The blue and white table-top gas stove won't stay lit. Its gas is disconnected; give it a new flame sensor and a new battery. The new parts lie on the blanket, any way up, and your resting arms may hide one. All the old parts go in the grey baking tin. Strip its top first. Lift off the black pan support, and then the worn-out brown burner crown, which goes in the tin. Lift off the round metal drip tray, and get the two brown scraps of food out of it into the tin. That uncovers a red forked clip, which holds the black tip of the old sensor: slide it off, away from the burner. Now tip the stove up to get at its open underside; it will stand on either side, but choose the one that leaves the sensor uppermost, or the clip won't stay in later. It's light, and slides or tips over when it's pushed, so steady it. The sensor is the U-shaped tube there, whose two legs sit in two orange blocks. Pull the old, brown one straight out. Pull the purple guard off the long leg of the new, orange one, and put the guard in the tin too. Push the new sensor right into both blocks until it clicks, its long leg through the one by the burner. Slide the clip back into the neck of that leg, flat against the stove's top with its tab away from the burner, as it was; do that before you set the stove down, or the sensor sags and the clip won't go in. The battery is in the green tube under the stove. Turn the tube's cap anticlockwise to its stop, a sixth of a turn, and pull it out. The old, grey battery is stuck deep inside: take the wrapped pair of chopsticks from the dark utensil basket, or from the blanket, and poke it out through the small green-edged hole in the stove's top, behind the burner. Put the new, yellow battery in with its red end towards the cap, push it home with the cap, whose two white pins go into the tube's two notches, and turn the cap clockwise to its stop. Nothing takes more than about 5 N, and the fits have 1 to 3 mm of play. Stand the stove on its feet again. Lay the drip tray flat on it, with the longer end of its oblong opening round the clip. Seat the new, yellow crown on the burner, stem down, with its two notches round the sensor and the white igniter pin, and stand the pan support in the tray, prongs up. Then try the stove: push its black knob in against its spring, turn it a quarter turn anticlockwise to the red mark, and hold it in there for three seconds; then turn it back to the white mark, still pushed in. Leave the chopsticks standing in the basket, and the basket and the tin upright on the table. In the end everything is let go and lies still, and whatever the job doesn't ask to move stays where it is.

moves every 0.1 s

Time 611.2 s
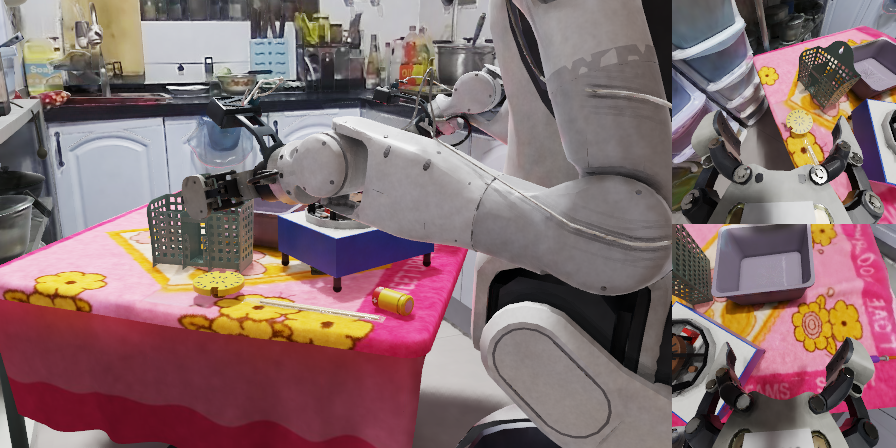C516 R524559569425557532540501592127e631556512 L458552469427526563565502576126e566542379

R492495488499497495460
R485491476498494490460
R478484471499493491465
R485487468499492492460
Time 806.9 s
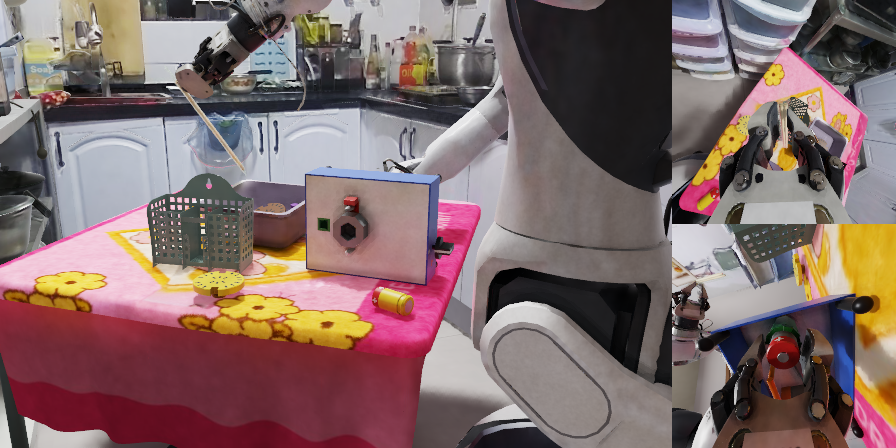C516 R502577527431509429522597490049e603519567 L440516494419557509482461590009e488457412

L484494517494505508492e507485522
L484501517494505507492e508485524
L475497522493507512492
L480502519494505509492
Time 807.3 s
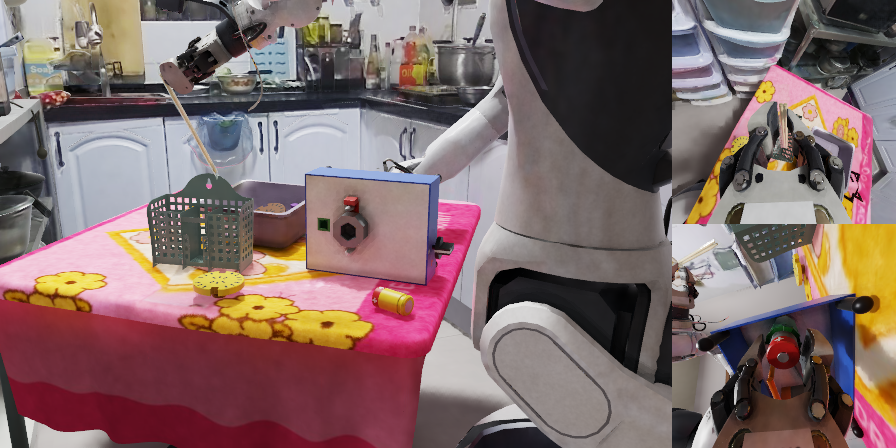C516 R502577527431509429522597490049e603519567 L432514503412547512495468594009e490454421

L481507519494504508492
L479507522493506509492e510498531
L481509520493505508492e512496531
L486500511496503507492
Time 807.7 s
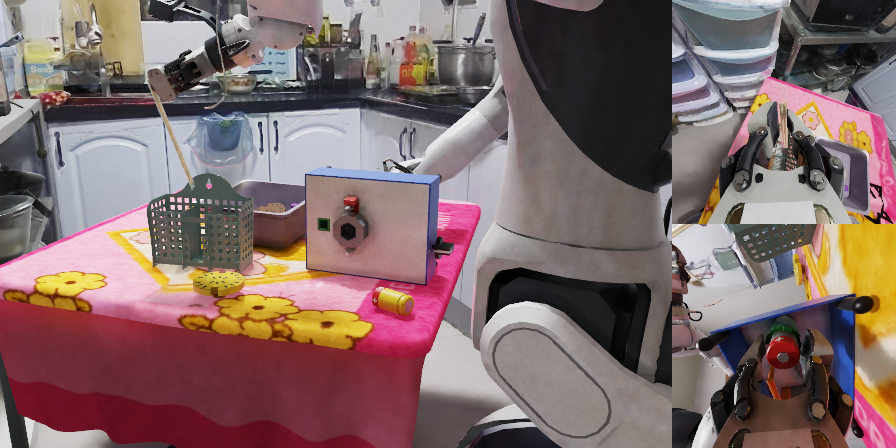C516 R502577527431509429522597490049e603519567 L424516511408537515506475597009e493455431

L489501509497502505492
L489504511497503504492e508499518
L491506511497503504492e510498519
L490500508497502505492
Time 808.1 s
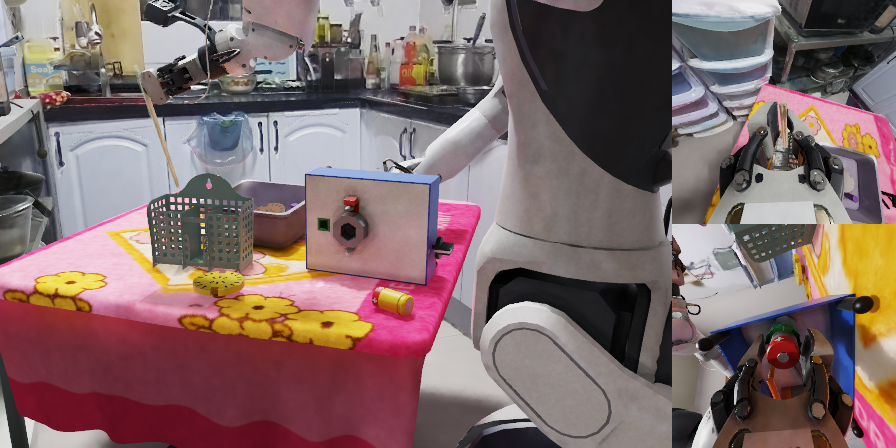C516 R502577527431509429522597490049e603519567 L420518515407532517511480597009e495456437

L492500507498502503492
L495502507498502502492
L496503506498502502492
L496503506499502502492e507499512
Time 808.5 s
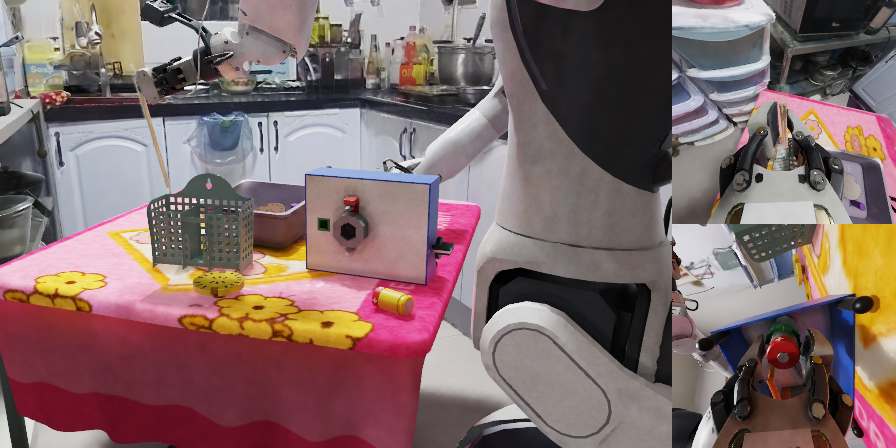C516 R502577527431509429522597490049e603519567 L418518517406529519514482597009e496457440

L496503505499501502492e508498513
L496499505498501503492
L498499503
hold
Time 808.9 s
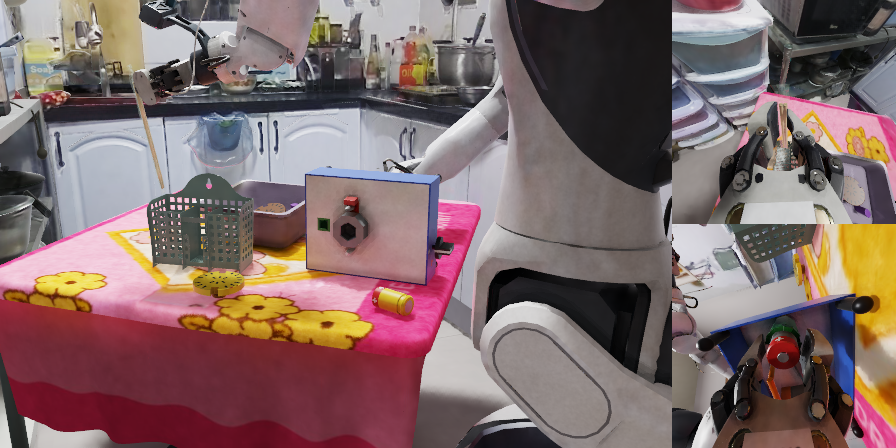C516 R502577527431509429522597490049e603519567 L416518518405527519515484598009e498457443

L501501501
L501501502
L501501502
L502501501
L502502501
L501501501
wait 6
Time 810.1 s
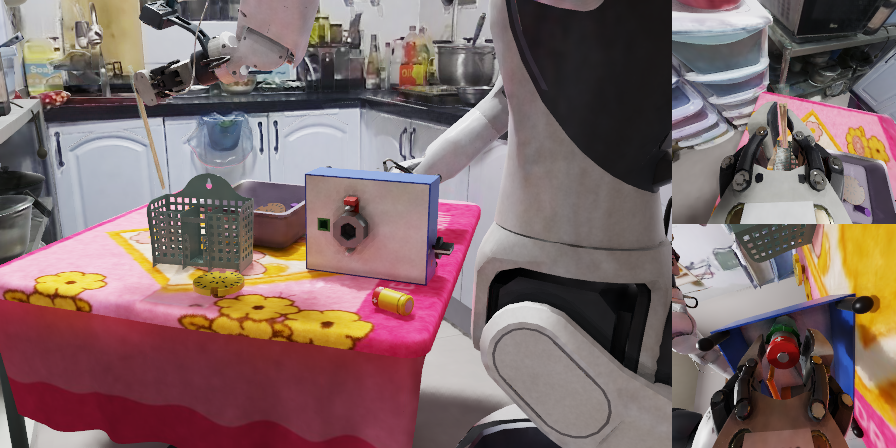C516 R502577528431509429522597490049e603519567 L416518519406527519515484598009e498457444

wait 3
L503515503
L505529505
L505529503
L504528503
